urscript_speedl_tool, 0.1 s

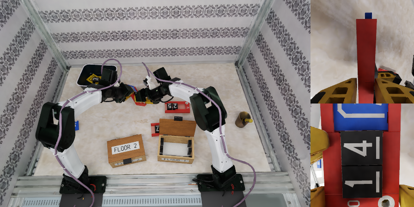R -99 807 560, -80 60 -1, 55 74 38, 70. L -153 780 590, 49 73 47, 67 -66 33, 16. Camera 893, -2 83 56, 100 3 0

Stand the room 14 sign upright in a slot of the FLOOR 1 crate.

speedl(in_tool([-0.018, -0.001, 0.006, 0.03, -0.04, 0.06]), a=5) # right
rq_move(93) # right
speedl(in_tool([0.000, 0.000, 0.000, 0.00, 0.00, 0.00]), a=5) # left
rq_move(154) # left
